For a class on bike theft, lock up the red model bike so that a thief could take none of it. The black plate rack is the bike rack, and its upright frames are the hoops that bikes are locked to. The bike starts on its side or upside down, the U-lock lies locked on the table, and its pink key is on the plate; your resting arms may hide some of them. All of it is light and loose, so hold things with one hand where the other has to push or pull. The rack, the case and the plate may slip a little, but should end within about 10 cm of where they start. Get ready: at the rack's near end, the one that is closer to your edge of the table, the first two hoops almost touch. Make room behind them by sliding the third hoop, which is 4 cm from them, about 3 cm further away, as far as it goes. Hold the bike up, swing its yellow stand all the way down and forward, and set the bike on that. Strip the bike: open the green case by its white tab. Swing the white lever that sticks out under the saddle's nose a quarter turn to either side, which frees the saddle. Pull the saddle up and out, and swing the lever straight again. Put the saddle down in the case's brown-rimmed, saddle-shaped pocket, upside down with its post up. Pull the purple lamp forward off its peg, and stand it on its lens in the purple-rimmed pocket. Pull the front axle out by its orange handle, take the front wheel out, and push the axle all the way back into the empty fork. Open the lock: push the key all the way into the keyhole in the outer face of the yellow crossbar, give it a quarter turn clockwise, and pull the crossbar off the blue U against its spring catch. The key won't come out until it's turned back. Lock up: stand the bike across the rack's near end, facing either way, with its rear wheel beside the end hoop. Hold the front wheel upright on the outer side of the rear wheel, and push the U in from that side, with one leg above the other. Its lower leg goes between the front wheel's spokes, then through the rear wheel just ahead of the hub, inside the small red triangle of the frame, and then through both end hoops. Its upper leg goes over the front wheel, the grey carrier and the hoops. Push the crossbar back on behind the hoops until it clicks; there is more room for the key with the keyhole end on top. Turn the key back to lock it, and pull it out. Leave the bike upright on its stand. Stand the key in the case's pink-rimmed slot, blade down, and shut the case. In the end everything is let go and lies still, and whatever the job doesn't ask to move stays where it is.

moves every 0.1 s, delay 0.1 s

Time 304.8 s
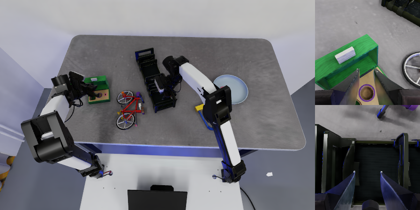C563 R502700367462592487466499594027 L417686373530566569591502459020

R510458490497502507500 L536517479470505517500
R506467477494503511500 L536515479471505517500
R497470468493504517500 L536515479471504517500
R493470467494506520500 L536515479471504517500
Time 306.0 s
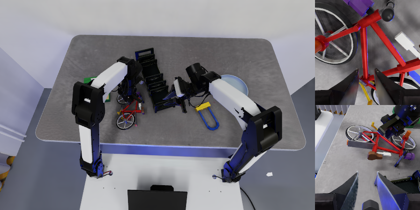C563 R504672342420559489486498599022 L457699355486598483577500436020

R498494496 L497499500
R498493496 L498499500
R498493497 L498499500
R498496498
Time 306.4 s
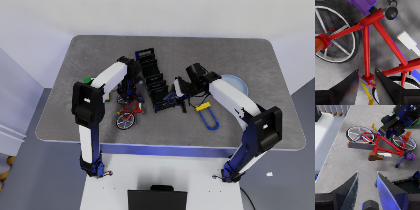C563 R504671342419558489486499599022 L457699355485597483577501436020

R499498499
hold
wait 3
L499511498
L497521496
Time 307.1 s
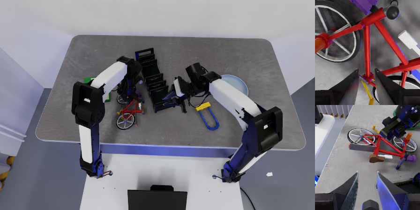C563 R504671341419558488486500599022 L456699355485597483577501437020

L497526495
L497526497
L499516500
L500506501
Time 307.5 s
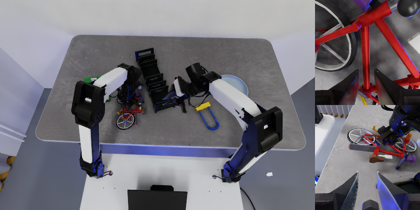C563 R504671341419558488486500599022 L455707352484597482578501437020

hold
hold
hold
R491501496491502500500 L500501500500500499480
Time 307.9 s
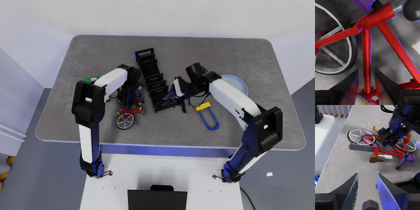C563 R504671341419558488486500599022 L455708353485597483578501437020

R483502493482504501500 L500500500500500499480
R478504490477505501500 L500500500500500500492
R478504491476506500500 L500500500500500500492
R478503492476506500500 L500485500500500500492
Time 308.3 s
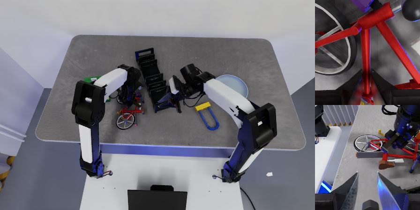C563 R496672338418553479491525596022 L455708353485597483578501437009

R478503492476506501500 L500470500
R478504492476507501500 L501457497503499494492
R477504492476507500500 L502453493505497488492
R477504493476506500500 L505462489507495479492
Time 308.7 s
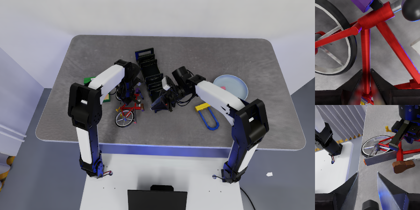C563 R488673335415544470498553585022 L455695353492599488579499439009

R477505493476506500500 L508473486509494472492
R477505493476506500500 L512478487511494468492
R477504493477507500500 L514477492513494467492
R486502497486505500500 L516475494514494466492
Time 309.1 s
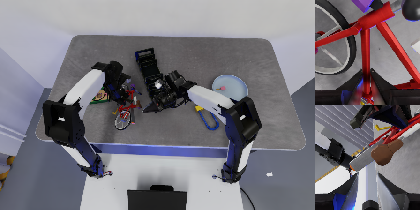C563 R480674331413534465503575567022 L455688347522597498581480445009

R494501501495502500500 L516473494515494466492
R499502503 L516471494515494465492
R500503503 L516469495516495465492
R500502502 L516468495516495465492
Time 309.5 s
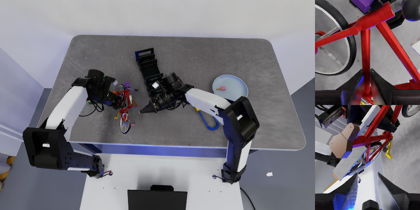C563 R478674331412531464504580559022 L458681342560578519574456449009

R500502502 L516466494516495465492
R500502502 L515465494516495465492
R500502502 L514463495517496465492
R500502502 L510469498512499476492
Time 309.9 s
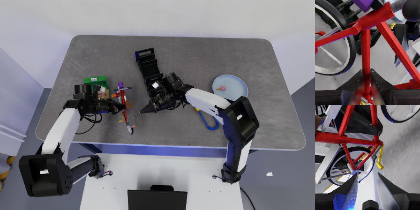C563 R478674331412531464504580559022 L461675339579550535561440449009

L507476501508503488492
L505484501505503495492
L505487499504503496492
L505487499504503496492
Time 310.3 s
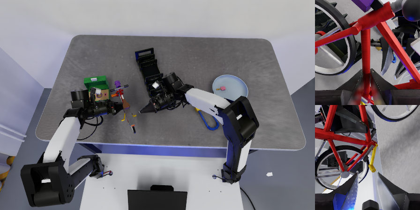C563 R478675331412531465504580560022 L462671339583538540555435447009

L505488499504504496492
L504491499503503497492
L502493500502502498492
L501495501
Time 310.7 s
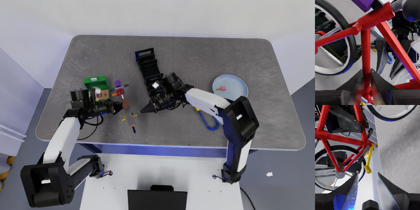C563 R478675331412531465504580560022 L463669339585535539552435445009

L501497500
hold
hold
hold
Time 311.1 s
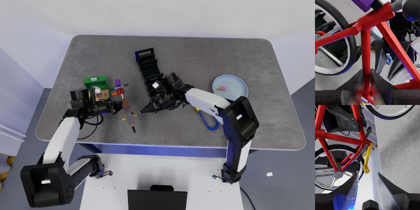C563 R478675331412531465504580560022 L463668339586534539551435444009

hold
R492503497499500501500
R484507494499499502500
R480508491
R480506491
R487506496508501504500
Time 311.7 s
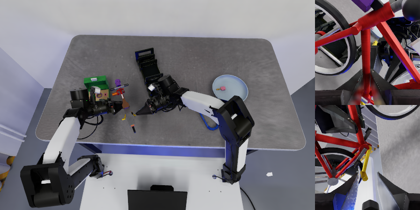C563 R471677329412530464502580560022 L463668339586534539551435444009

R493508501517501508500
R496508506523501510500
R496507508525501510500
R496507508526501510500
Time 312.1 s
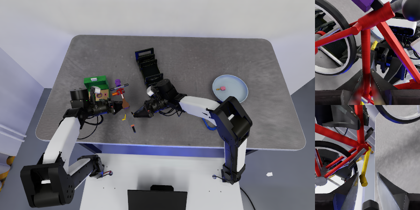C563 R470680329409528469495566575022 L463668339586534539551435444009

R495506510526502510500
R494506511526502511500
R494505512526502511500
R495503513526502511500
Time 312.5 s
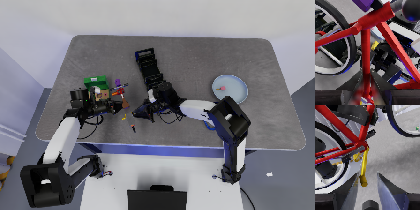C563 R468683332406524478488538592022 L463668339586534539551435443009

R495501513525503510500
R495499514525503510500
R494498515525503510500
R495496514525503511500
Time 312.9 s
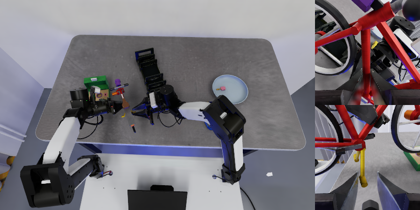C563 R466684336402516485485502599022 L463668339586534539551435443009

R496494514525503511500
R496492514525502511500
R496490514526503511500
R497488513525503511500
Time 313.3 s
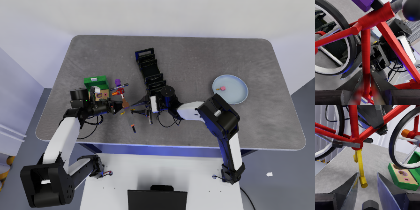C563 R465683339401508489487473595022 L463668339586534539551435443009

R497487512525503511500
R498490509516502508500
R499493506507502504500
R504498503496502499500
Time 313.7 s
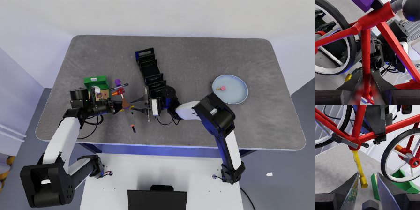C563 R464680342400500490492449585022 L463668339586533539551435443009

R508501502489502496500
R520501503490502496500
R529500505494501498500 L498501502
R520500504497500499500 L498501502
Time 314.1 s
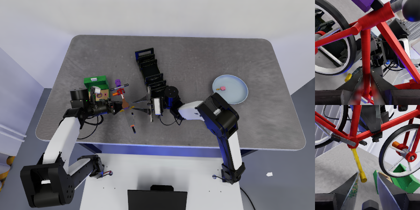C563 R469680342400503492492455589022 L463668338586533538550434444009

R507500500 L499500502
R500500496 L499499502
R500501496
R500501496
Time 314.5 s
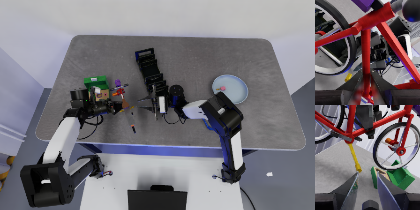C563 R472680344400503493493456589022 L463668339586534538551434444009

R500501496
R500500498
hold
hold
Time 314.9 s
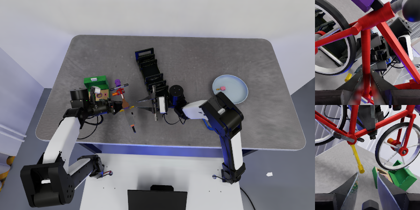C563 R472680343400503493492457590022 L463668339586534538551435444009

hold
hold
R498499499490507496494 L501517500501505500492
R496498498480514492494 L501534500501510500492
R494498499475518490500 L502544497501513500492
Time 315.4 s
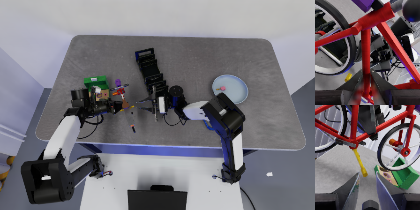C563 R472680342400506496494465593018 L463672340587534536550435442009

R495500501473520489500 L504544494501515499492
R496502502473520489500 L505538493502515498492
R497501501473520489500 L505535494502514497492
R497501500473519488500 L504523495502510496492
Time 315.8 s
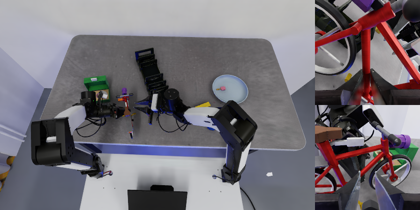C563 R470678341404521516515496599017 L463690340590537522542436435009

R497500500473519489500 L504515494501506496492
R497500500473520489500 L504507494500503495492
R498501500473520489500 L504505494499502495492
R498500499473520489500 L504504493498501495492
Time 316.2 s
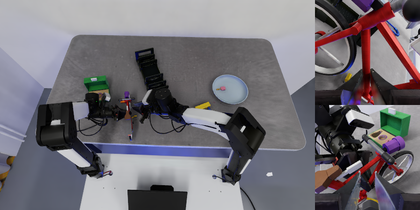C563 R468678339413542526539526588017 L463697340591537517538439431009

R499500499473519489500 L503505492497501495492
R499500498473519488500 L503502493497501495492
R499502498474520488500 L503501493497501497492
R500503496474520488500 L503501493498501498492
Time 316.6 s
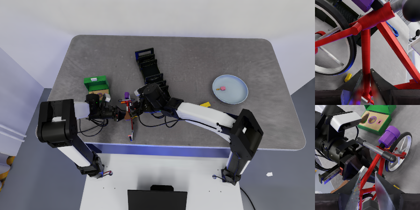C563 R466676338428565527565547560017 L463698340592534517536437431009

R500502496473519488500 L503501493498501498492
R500501497473519488500 L503501493498501498492
R501502496474519487500 L503501493497501498492
R501503494474519487500 L502501494
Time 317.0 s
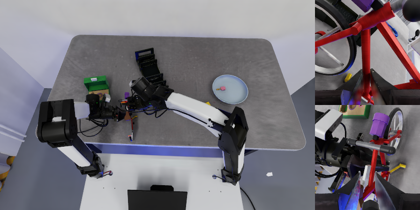C563 R464675337442579518580552529017 L463698340593534517535437431009

R501503492473519487500 L501501495
R502504494483512491500 L501500497
R505505496492505495500
R503502501
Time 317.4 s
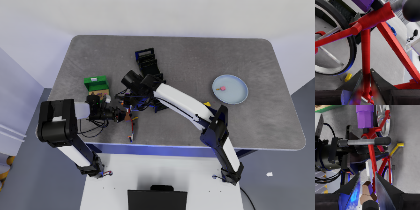C563 R464675335455589505589545499017 L464699339593534515535436432009

R500500503
R500501504
R500501504
R500501503
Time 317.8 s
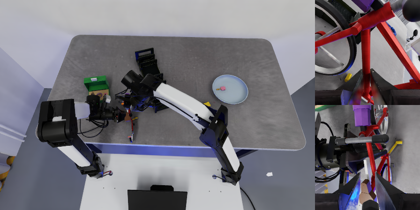C563 R464675334455589504589545498017 L464699338593534515535436432009

R500501502
hold
hold
hold
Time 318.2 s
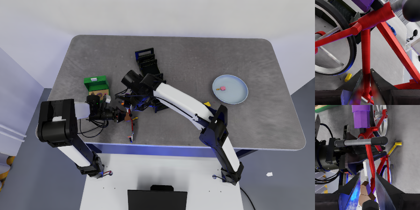C563 R464675335455589504589545498017 L464699338593534515535435432009

hold
R496507502
R493514504
R491518503
R491518501
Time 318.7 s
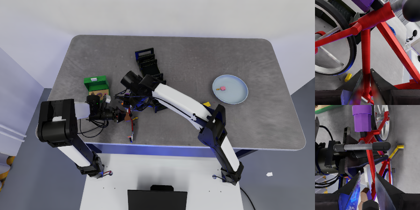C563 R462680336455589505589545498017 L464699338593533515534435432009

R499511500500511504500
R507504499499522507500
R510497501499529510500
R509495501499531511500
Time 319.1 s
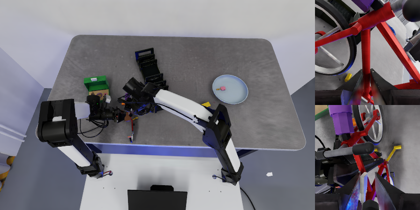C563 R465683335452587514584550480017 L464699338593533515534435432009

R509498499498531510500
R510499497498531510500
R510500495498531510500
R509501493497532510500
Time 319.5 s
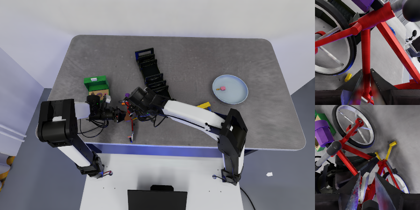C563 R468684334451582529568557454017 L464699338593533515534435432009

R508501492497532510500
R507502490497531510500
R506502489497531509500
R505503488497531509500
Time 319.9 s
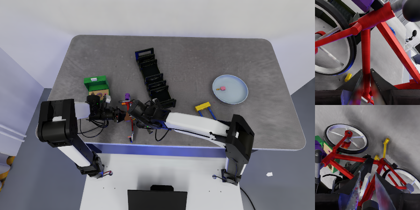C563 R470684330458577549534563430017 L464699338593533515534435432009

R504502491498520506500
R504504496498509502500
R505500497498498499500
R507496497499491496500
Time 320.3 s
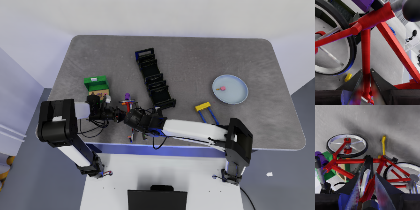C563 R471684329462574555518564425017 L464699338593533515534435432009

R510489492499492496500
R512484487499496498500
R509490488
R505498493
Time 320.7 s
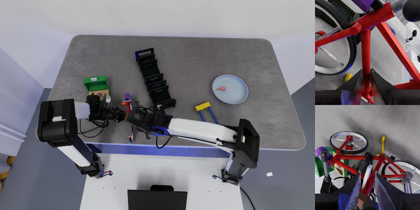C563 R473678326459575552524564427017 L464699338593533515534435432009

R503503497
R503502498
R503502498
R502501498
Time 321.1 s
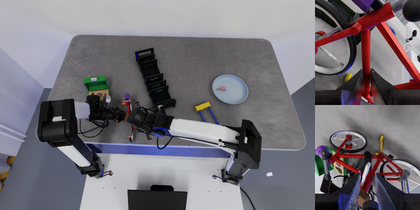C563 R474679326460576552525563427017 L464699338593533515534435432009

hold
hold
hold
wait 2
R497491498506494491524
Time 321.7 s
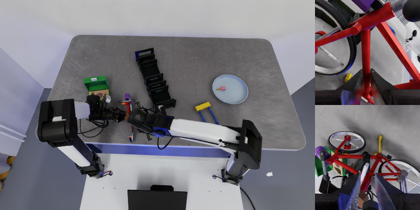C563 R474679325460576551525563426017 L464699338593533515534435432009

R494483496511487482524
R494482495515484476513
R497487497516484473500
R498492497516484472500
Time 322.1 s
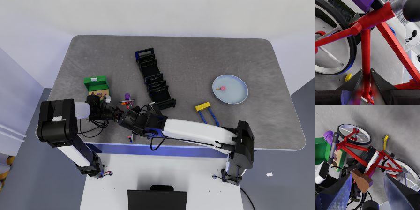C563 R470672323469577556553563443040 L464699338593533515534435432009

R498493497516483473500
R498495498516483473500
R497495498516483473500
R496497498517483473500
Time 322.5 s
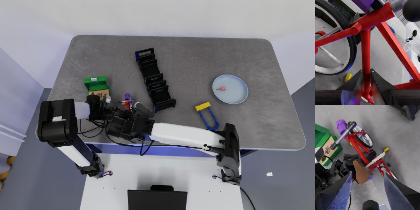C563 R468670321480574564581549468040 L464699338593533515534435432009

R496498498517483474500
R495500498516483474500
R495501499516484474500
R494506499517484474500
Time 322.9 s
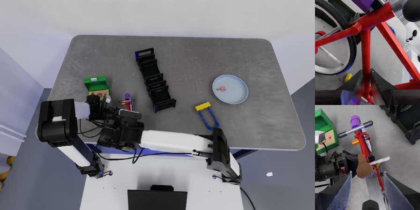C563 R465670319487567574597523495040 L464699338593533515534435432009

R494510498517483474500
R495506500511489484500
R498501502506496493500
R500498504503500498500
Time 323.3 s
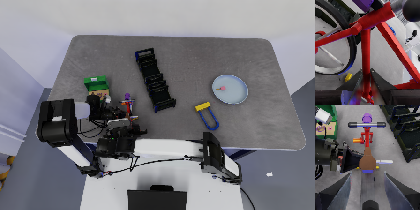C563 R464673317489560580599501512040 L464699338593533515534435432009

R500498503
R500499503
R500499503
R500499502
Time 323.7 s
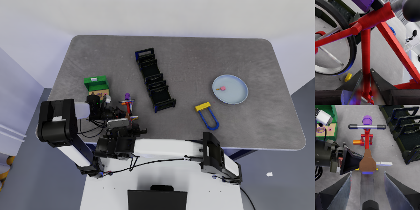C563 R464673318490559580599500512040 L464699338593533515534435432009

hold
hold
hold
hold
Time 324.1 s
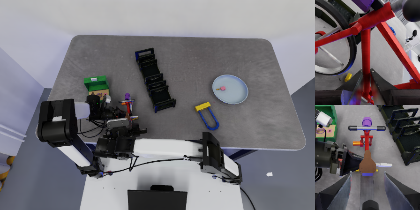C563 R464673318490558581599500512040 L464699338593533515534435432009

hold
R499504506
R498509512
R497512515
R496512514500499501500
R496508507
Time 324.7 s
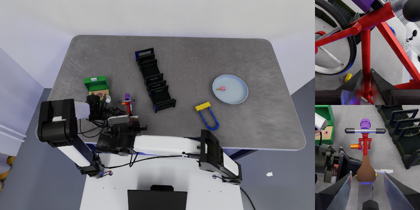C563 R464676323491557581599499511040 L464699338593533515534435432009

R497504501
R497501498
R498501498
R498501498
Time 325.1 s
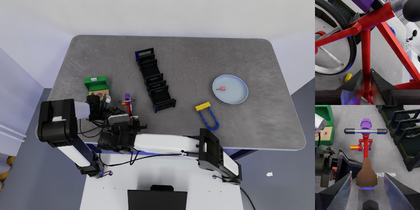C563 R464677325491557582599499512040 L464699338593533515534435432009

R498501498
hold
hold
hold
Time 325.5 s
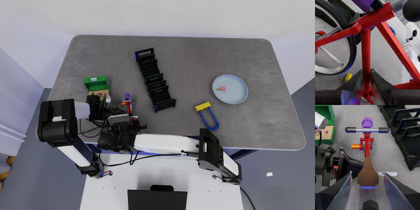C563 R463677324490558581599500512040 L464699338593533515534435432009

hold
R500499499500500500460
R500500499500500500460
R500500500500500500475
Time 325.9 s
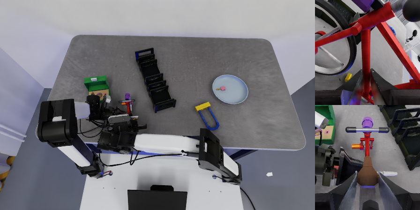C563 R463677324490558581599500512026 L464699338593533515534435432009

R500499500500500500476
R500499500500500500476
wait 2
R501494498
R501489497
R502480494
R502474492
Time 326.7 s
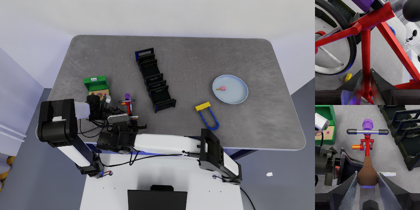C563 R463675323490558581599500513026 L464699338593533515534435432009

R503471492
R503471492
R503483496
R503496500
